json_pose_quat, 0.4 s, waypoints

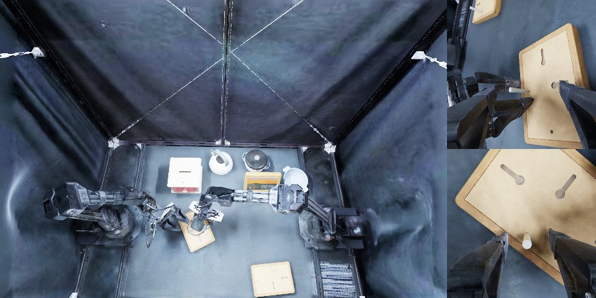R 1 79 40, -38 17 -91, 40 92 1, 40. L -18 166 103, -42 -78 -45, -27 59 -76, 64. Camera -215 15 1235, 45 -2 -89, 1 -100 2
{"right": {"position": [0.001, 0.079, 0.040], "rotation": [0.207, -0.199, -0.957, -0.047], "gripper": 0.040}, "left": {"position": [-0.018, 0.166, 0.103], "rotation": [0.259, 0.022, -0.852, 0.454], "gripper": 0.064}}

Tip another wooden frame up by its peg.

{"right": {"gripper": 0.000}, "left": {"rotation": [0.259, 0.021, -0.852, 0.454]}}
